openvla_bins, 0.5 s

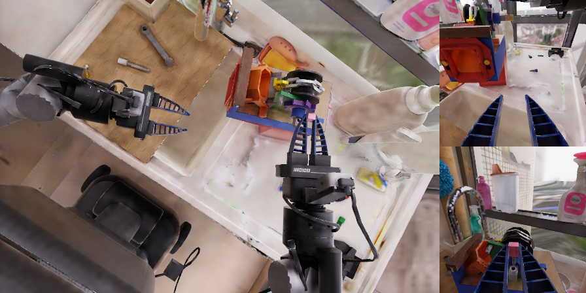R 173 -48 477, 6 -99 9, 99 8 15, 15. L -89 -59 582, 93 20 30, -17 98 -11, 33. Camera 743, 15 -8 -98

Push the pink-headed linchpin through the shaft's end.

127 127 133 125 126 131 0 128 128 128 128 128 128 81
